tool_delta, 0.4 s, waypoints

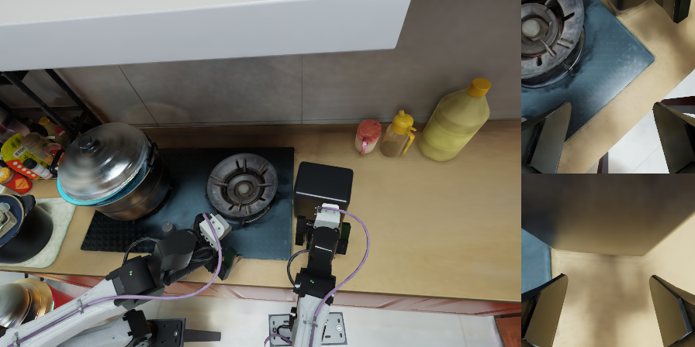R 83 818 281, 17 49 85, 98 1 -20, 87. L -175 717 216, 61 55 58, 69 0 -73, 87. Camera 915, -10 85 51, 99 12 0

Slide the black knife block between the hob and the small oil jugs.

R512492532503509498500 L501500500500500500500
